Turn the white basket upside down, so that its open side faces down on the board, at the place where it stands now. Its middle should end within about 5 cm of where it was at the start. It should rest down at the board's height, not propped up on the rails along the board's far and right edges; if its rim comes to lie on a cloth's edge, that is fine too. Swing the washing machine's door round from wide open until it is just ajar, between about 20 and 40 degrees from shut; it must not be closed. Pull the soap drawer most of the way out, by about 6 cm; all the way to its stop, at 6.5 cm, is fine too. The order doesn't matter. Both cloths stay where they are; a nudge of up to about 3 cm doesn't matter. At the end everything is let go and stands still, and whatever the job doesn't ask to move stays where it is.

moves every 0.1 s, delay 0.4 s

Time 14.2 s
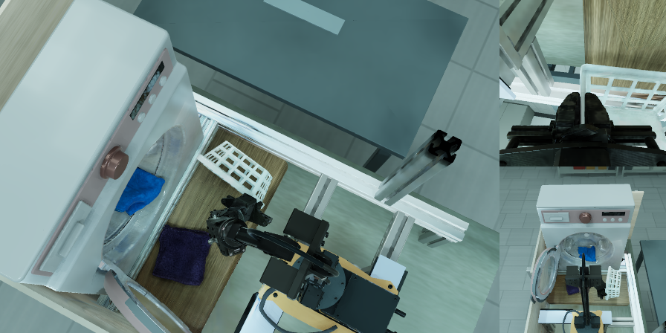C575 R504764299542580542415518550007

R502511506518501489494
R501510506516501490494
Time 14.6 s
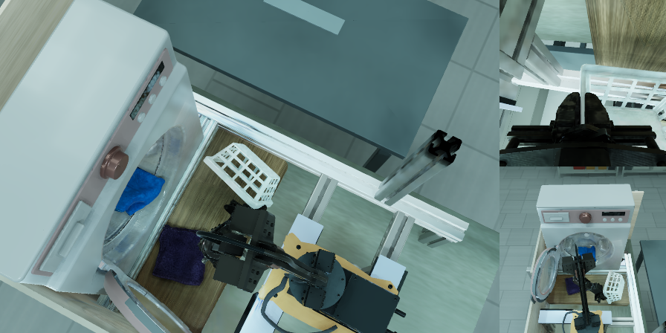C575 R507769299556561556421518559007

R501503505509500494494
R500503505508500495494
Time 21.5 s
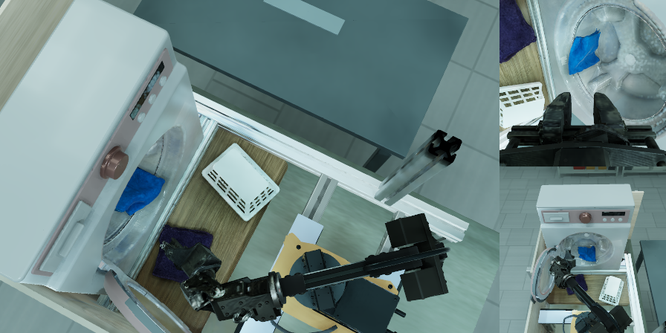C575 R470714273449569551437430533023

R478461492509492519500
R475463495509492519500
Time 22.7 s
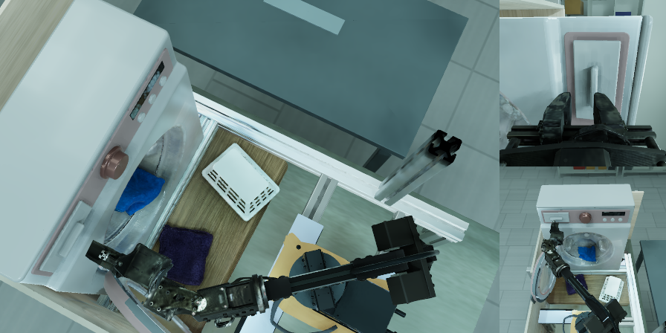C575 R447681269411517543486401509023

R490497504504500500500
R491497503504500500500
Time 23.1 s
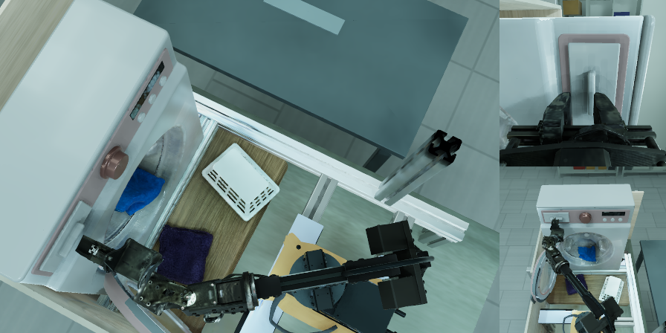C575 R444681271411516543486401509023

R497499500503500500489
R497499501503500501493
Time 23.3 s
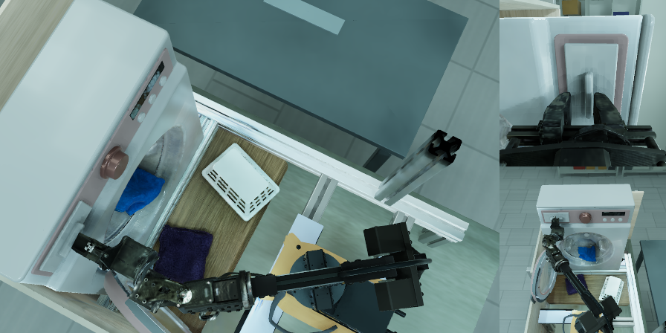C575 R443681271411516543487401509023

R497499500502500501493
R497498500502500501493
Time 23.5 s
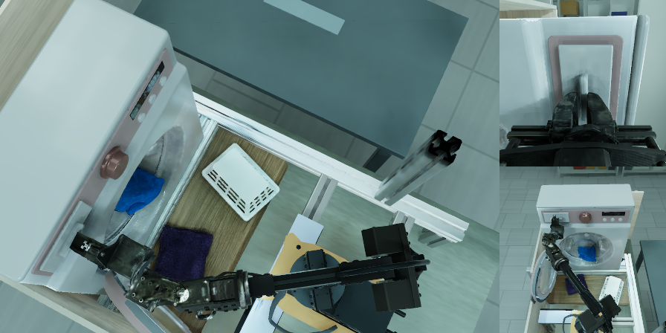C575 R442680272411515543487401508009

R497499501
R497501500
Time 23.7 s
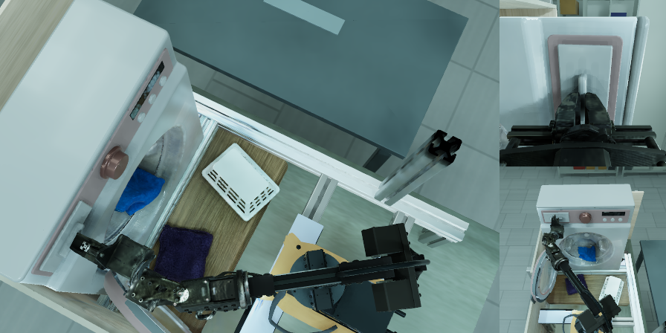C575 R442680272411515543487401507007

R498500501
R498500500
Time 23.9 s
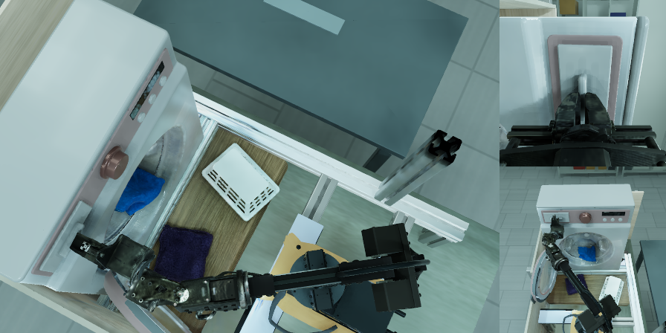C575 R442680272411514543487401507007

R498501501
R498501500
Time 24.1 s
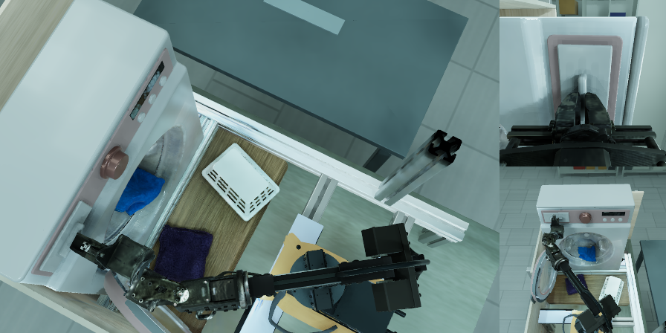C575 R442680272411514544488401507007

R497501500
R497500500
R498500500
R498501500
R498500500
hold
R498501501
R498502501
R498501500
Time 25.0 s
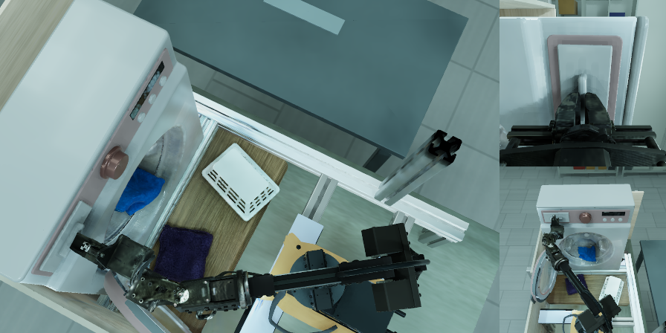C575 R442680272411514544488401507007

hold
R504500497
R510501494
R518499490
R522500488
R520500489
R513501492
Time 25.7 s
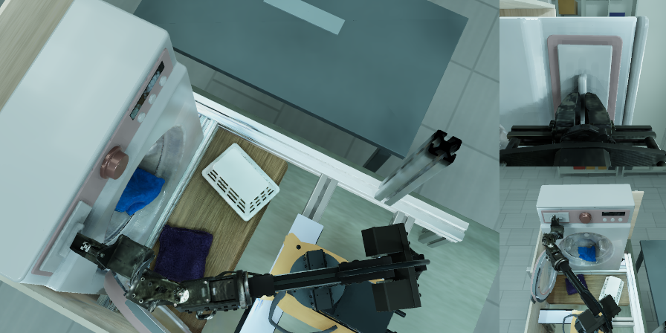C575 R442680271411514544488401507007

R511500493
R511501493
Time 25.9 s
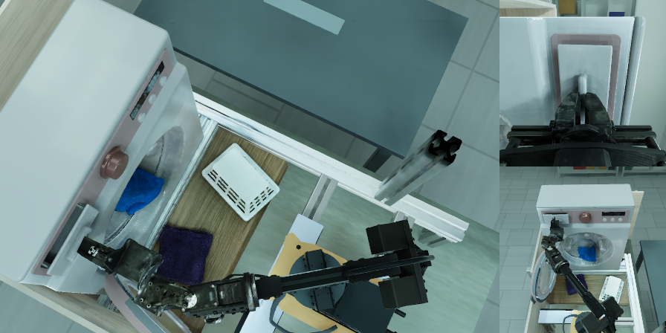C575 R446679270411514544488401506007

R511501494
R509502494
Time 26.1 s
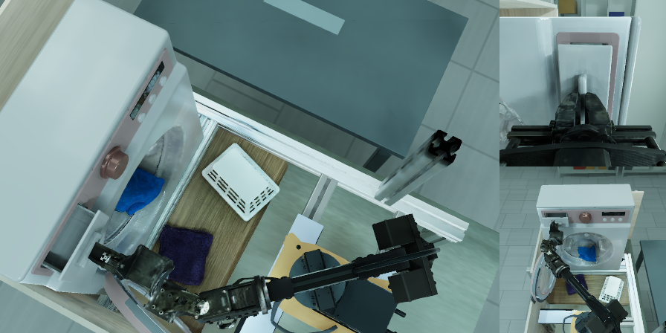C575 R449679268411513544488401506007

R509501495
R509500495
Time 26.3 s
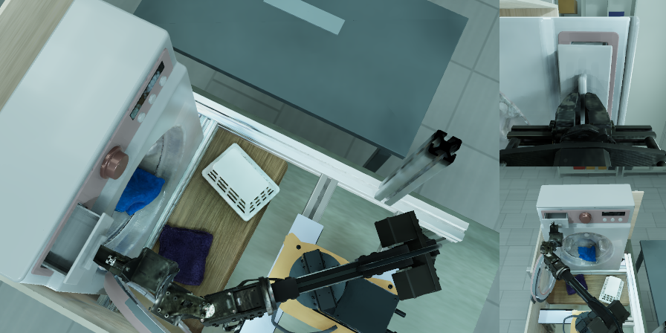C575 R451679267411513544488401506007

R508501494
R507502496
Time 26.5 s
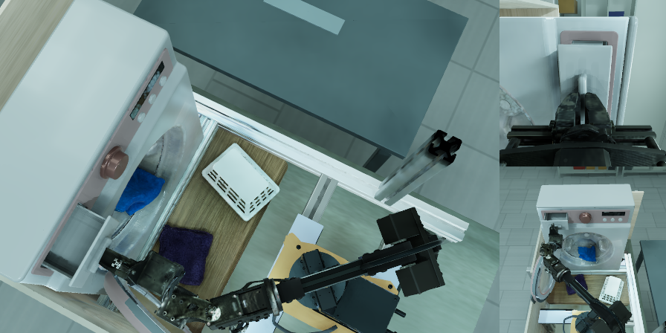C575 R452679267411513544488401506007

R504501497
R503501498
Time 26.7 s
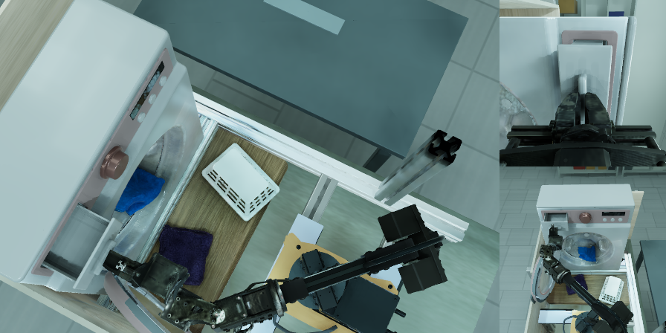C575 R454679266411513544488401506007

R502501498
R502501498
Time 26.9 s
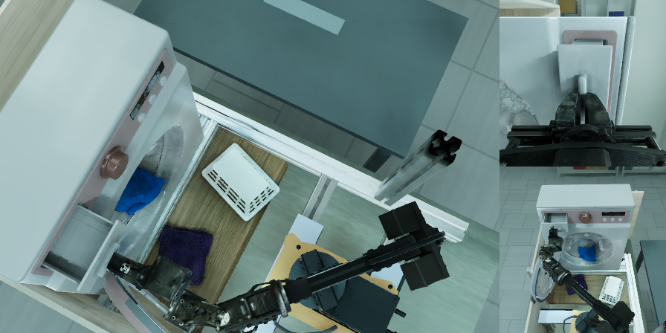C575 R455679265411513544488401506007

R502501498
R501502498
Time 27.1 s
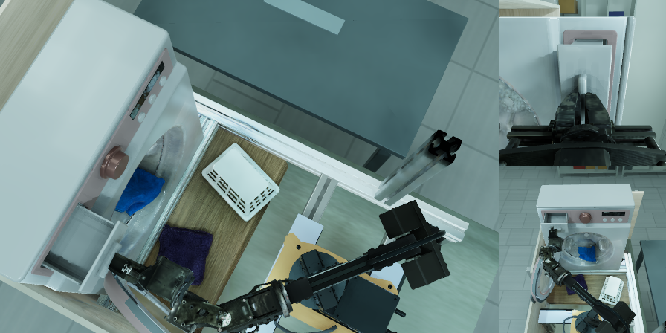C575 R455679265411513544488401506007

R501501499
hold
hold
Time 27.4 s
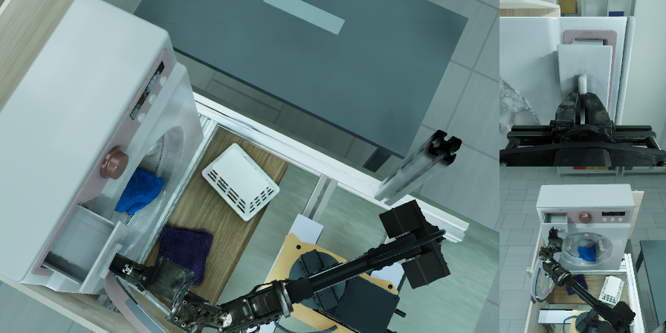C575 R455679265411513544488401506007

hold
R500501500500500499514
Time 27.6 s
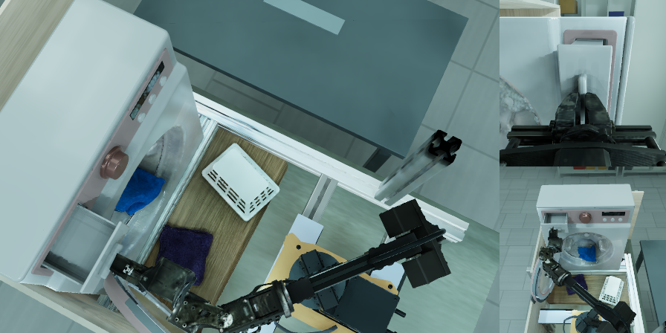C575 R456679265411513544488401506007

R500500500500500499513
R500500500500500500510
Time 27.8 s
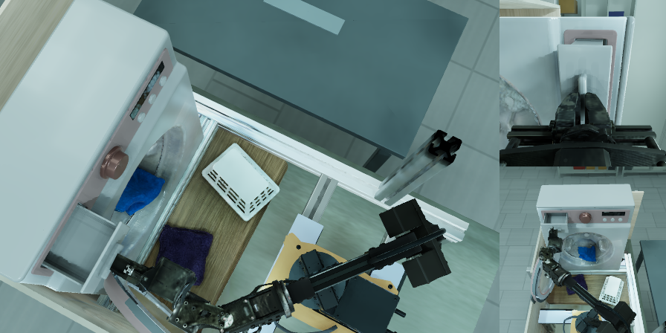C575 R456679265411513544488401506007

R500497502
R500498501
R500499501
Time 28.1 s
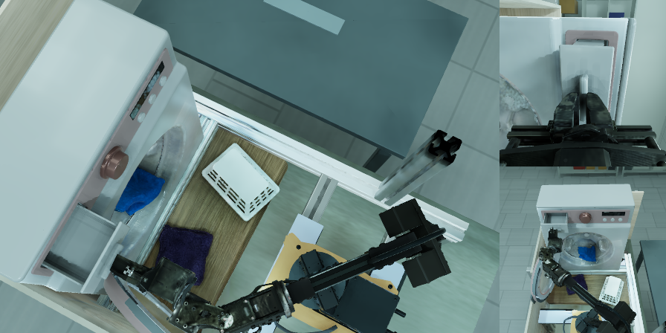C575 R456680264411514544487401505014

R504499495496502494500
R508501489492503487500
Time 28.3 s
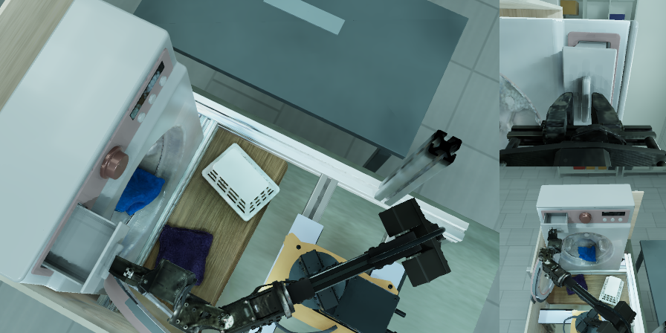C575 R456680264411514543487401504019

R505502480489502484500
R501502477489502484500
R496507474489502483500
R495507473489503483500
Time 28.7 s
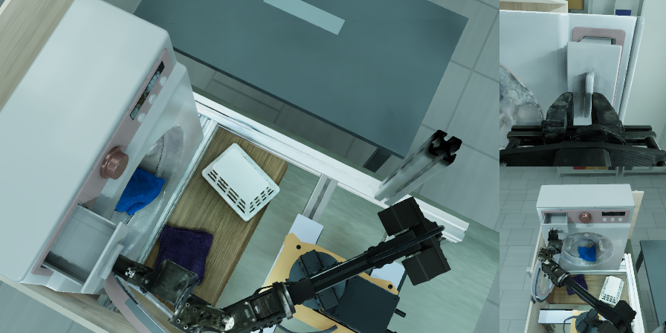C575 R457681264414520546480402506019

R494511470490502482500
R493513469490502482500
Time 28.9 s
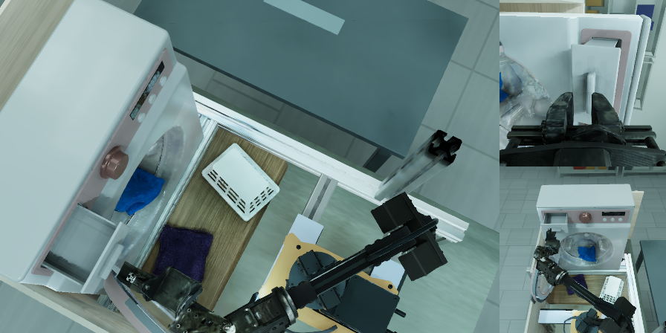C575 R459681261418533546470406514019

R492517468490502482500
R491520468490502483500
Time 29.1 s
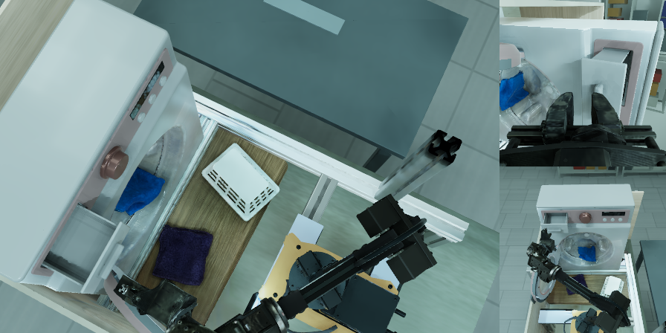C575 R459682256424546545460411522019

R493525470490502484500
R496530472491502484500
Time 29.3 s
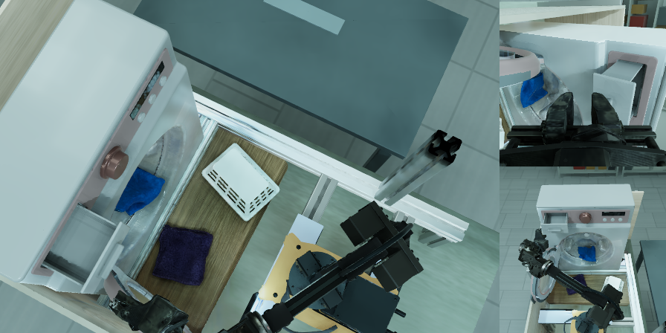C575 R458684251431558544450419529019

R498524481494502488500
R502526487494502491500
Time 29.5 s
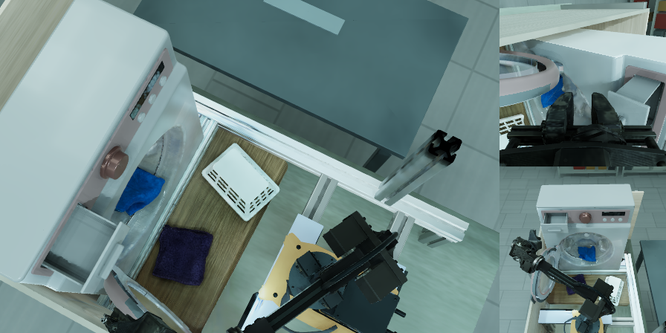C575 R456687246440569541441427536019

R506533490493502490500
R505525494496501493500
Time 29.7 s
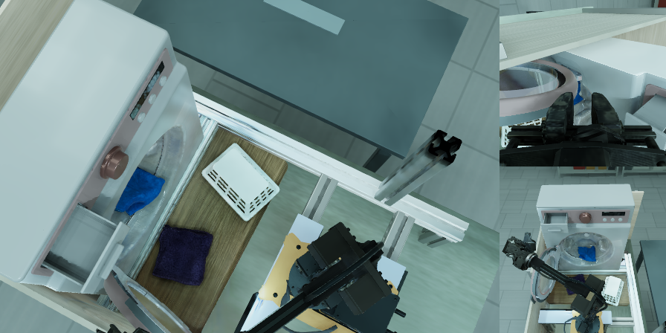C575 R455692240448577537434437540019

R506519499498500496500
R508517504497500498500
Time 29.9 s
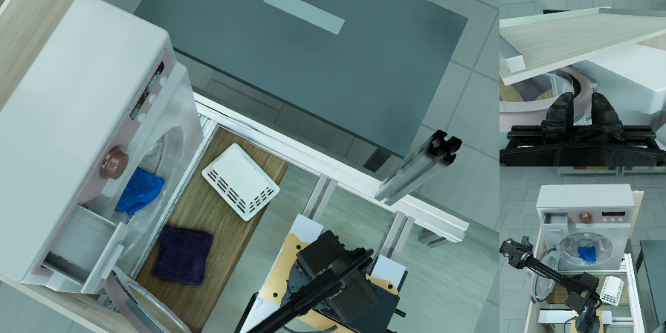C575 R455696237455582535430443543019

R511513506497499499500
R512504507497497500500
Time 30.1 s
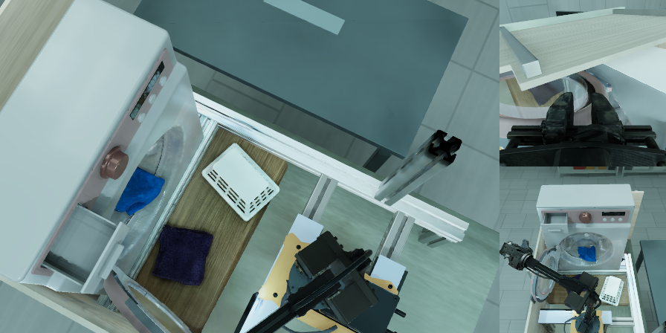C575 R456701235460586532427449546019

R517502512497494500500
R520502516498492500500
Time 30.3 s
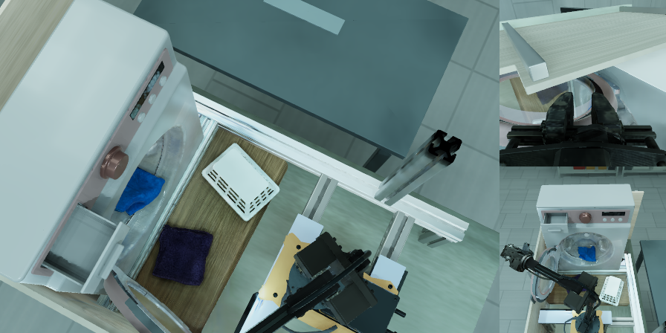C575 R457706236462587533426451545019

R522500523498491500500
R523500526497489500500
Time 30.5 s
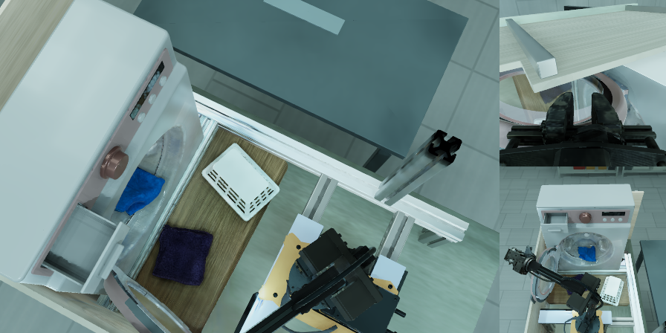C575 R459708237462587532425451544019

R516500519497494500500
R513500521497494500500
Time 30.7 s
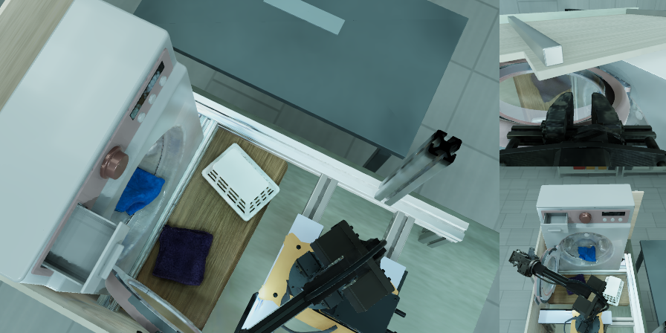C575 R463708239460587529422451540019

R514500526498489500500
R512500523498495501500
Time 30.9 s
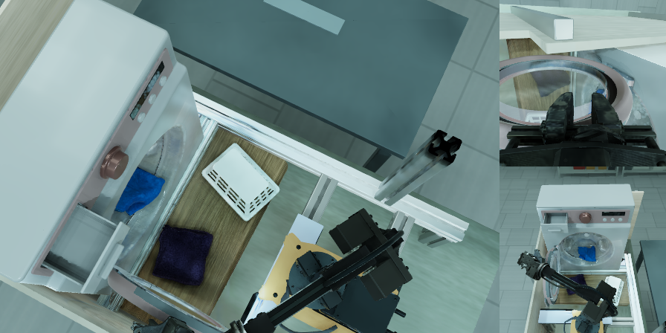C575 R467708244459587526419452533019

R509499525497496502500
R507500529497490501500
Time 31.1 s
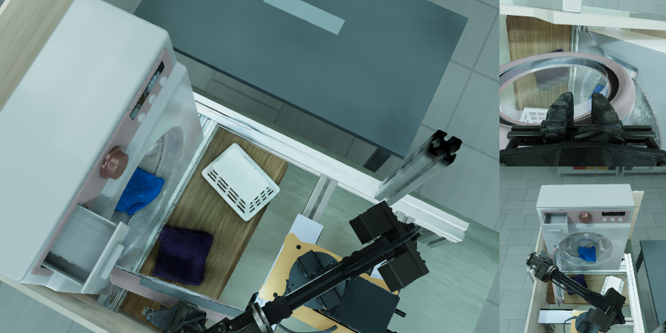C575 R470708248457588523417452528019

R505499526498496502500
R502499525498499502500
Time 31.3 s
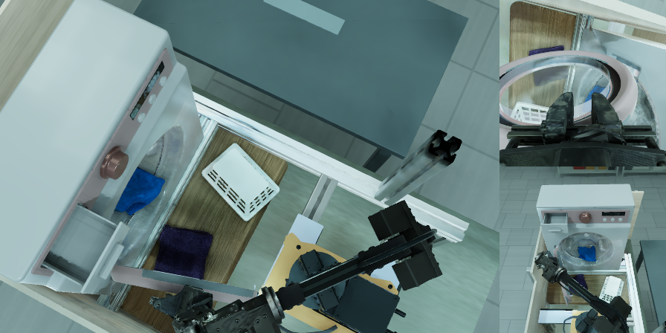C575 R473708253456588520414453521019

R500500522498494501500
R500500523498497501500
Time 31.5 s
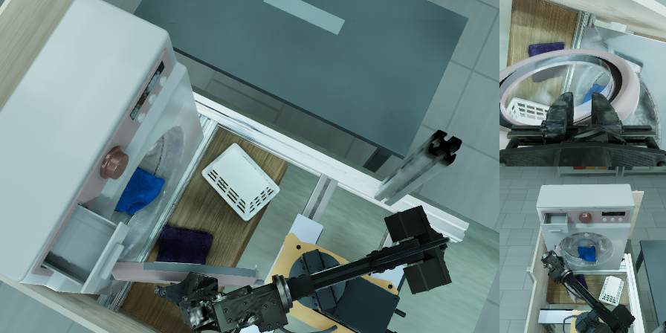C575 R474708257455588515413453513019

R500499518499499502500
R498499514499499502500
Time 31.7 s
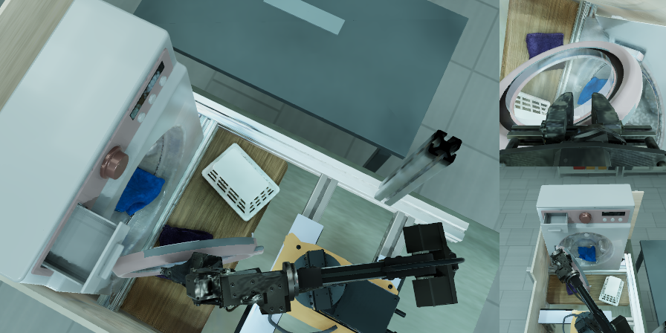C575 R475708263454588514412453510019

R497499512498499502500
R496500511498499501500
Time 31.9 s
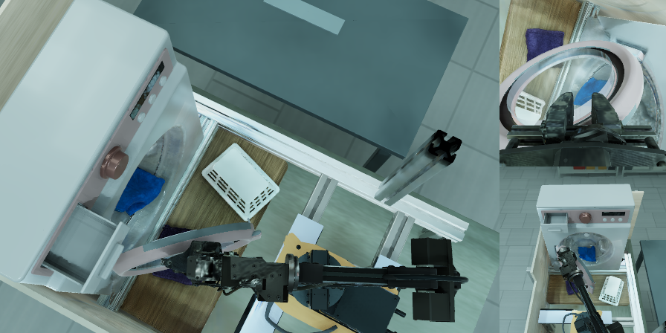C575 R475708267454588511412454504019

R496499509499499502500
R496500508
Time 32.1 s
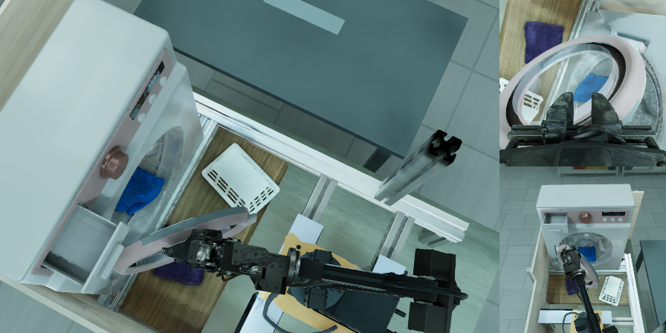C575 R475708270454588510412453502019

R496500508498499501500
R496500509
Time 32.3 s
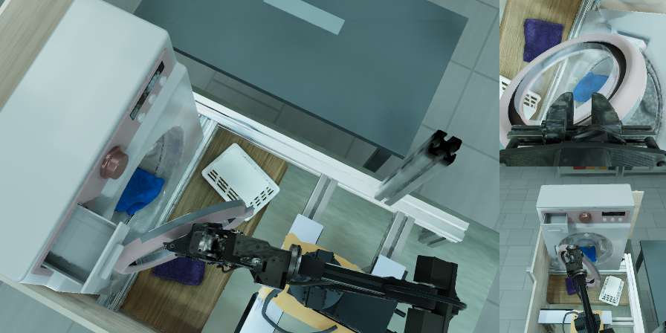C575 R476708272453588509412453500019

R496500507499500501500
R496499504
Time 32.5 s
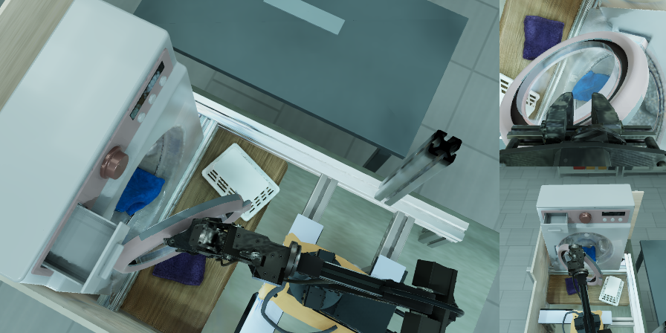C575 R475708274453588508412453498019

R497499501
R497499501
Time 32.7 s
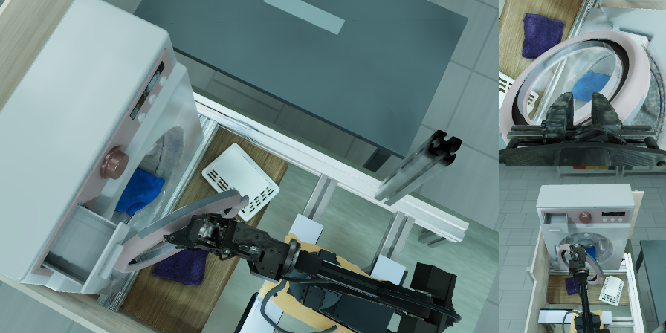C575 R475709275453588507412453496019

R497498501
R497499500
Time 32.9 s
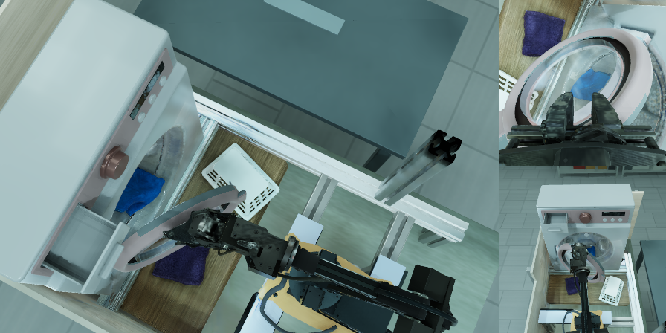C575 R475709276454588507411454496019

R497498501
R498499501
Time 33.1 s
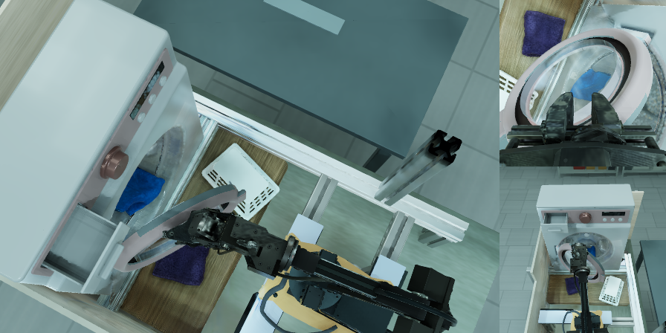C575 R475709276454588507411454496019

hold
hold
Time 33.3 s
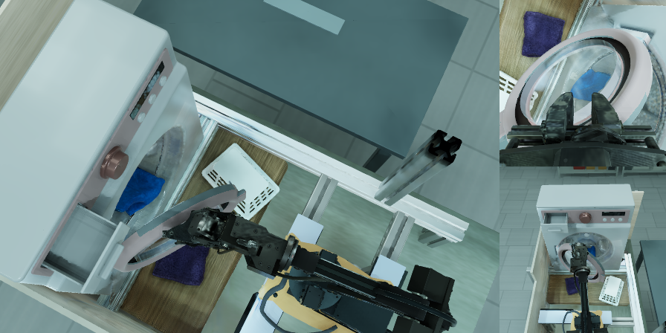C575 R475709276453588506411454496019

hold
R507492490500500500507
